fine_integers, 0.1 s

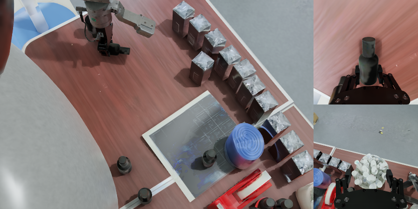R 467 -327 315, 79 23 -57, 27 -96 -2, 69. L 302 363 44, 0 0 -100, -65 -76 0, 32. Camera 125 -184 974, 20 32 -93, 85 -53 0
46689,-32748,31459,-26399,-3518,-13795,6940,30244,36325,4423,-29443,10882,13,3235

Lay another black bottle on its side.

46689,-32748,31459,-26399,-3518,-13795,6940,30046,36053,5537,-29266,11348,2,0
